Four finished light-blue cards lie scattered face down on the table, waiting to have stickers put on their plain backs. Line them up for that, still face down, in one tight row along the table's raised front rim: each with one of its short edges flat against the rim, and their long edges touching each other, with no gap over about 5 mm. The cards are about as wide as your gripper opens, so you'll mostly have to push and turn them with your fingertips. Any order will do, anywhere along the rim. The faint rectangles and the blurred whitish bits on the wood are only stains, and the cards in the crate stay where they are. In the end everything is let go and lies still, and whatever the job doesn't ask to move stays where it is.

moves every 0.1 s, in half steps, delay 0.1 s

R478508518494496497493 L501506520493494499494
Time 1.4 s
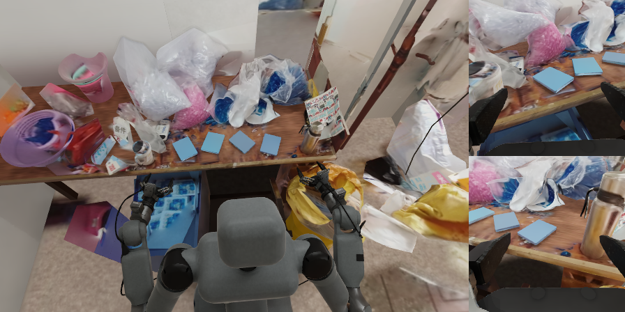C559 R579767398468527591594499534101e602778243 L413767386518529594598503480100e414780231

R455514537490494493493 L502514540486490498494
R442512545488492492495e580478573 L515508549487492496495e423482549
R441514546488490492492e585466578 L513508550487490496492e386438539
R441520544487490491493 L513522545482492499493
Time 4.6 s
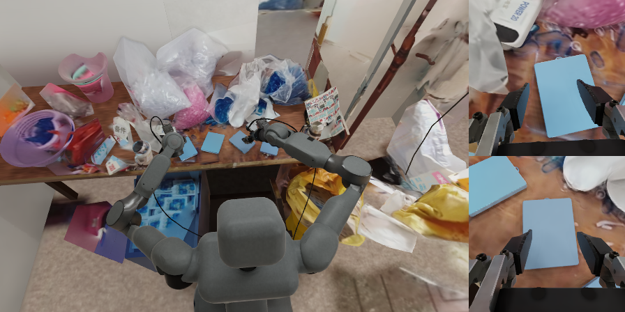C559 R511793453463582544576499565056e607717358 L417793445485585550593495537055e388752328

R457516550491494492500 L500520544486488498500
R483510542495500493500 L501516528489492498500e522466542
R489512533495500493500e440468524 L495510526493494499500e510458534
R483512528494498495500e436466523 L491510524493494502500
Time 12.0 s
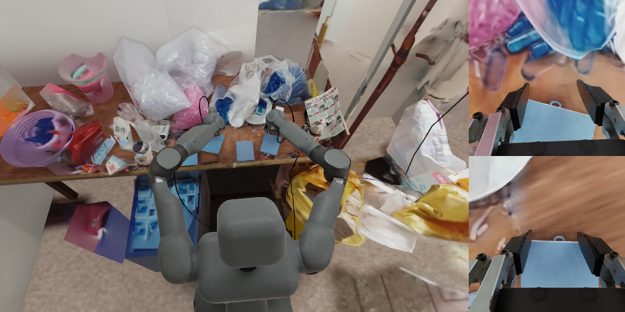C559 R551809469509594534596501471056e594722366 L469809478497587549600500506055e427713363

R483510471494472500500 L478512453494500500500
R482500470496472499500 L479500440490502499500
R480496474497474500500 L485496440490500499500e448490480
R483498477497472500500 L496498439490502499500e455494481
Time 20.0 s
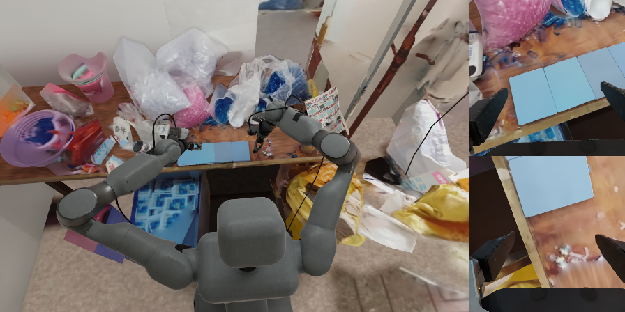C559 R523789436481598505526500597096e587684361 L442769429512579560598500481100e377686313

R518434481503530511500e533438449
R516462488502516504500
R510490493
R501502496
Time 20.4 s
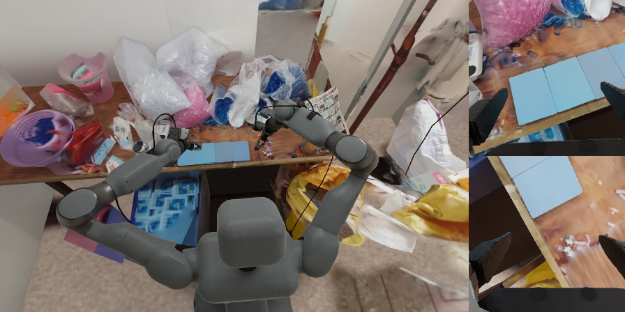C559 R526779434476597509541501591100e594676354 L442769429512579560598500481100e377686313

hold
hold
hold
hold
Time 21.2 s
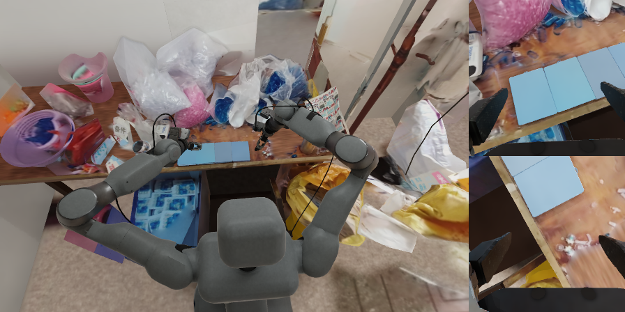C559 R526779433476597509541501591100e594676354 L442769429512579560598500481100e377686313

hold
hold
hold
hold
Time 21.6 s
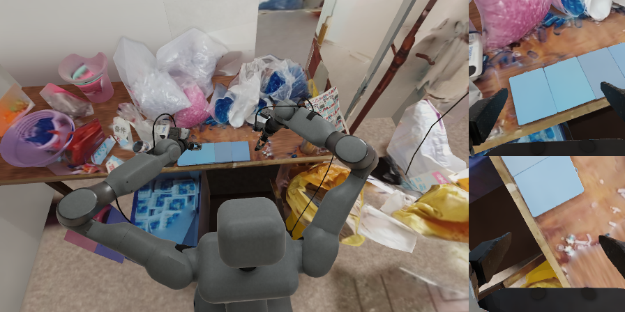C559 R526779433476597509541501591100e594676354 L442769429512579560598500481100e377686313

done
